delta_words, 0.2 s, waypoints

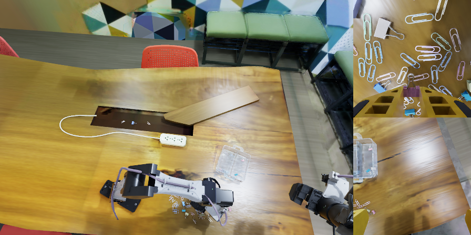R 446 657 86, 19 89 41, 89 1 -45, 94. L 112 922 107, 2 100 0, -64 1 -77, 14. Camera 968, 0 86 52, 100 0 0

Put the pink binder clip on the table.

R right 0 tipaway 0 L left 3 down 16 away 2 tipaway 1 ccw 1 tipleft 2 close 14
